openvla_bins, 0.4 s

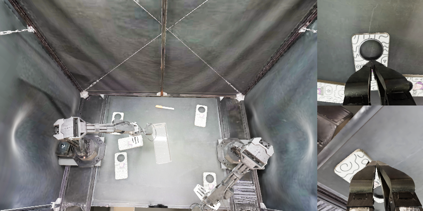R 265 532 1095, 1 40 92, -75 -61 27, 0. L -145 213 1200, 3 41 91, 22 89 -41, 0. Camera 1255, 0 -42 -91

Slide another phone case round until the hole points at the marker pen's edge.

128 123 118 128 128 128 0 128 128 128 128 128 128 0
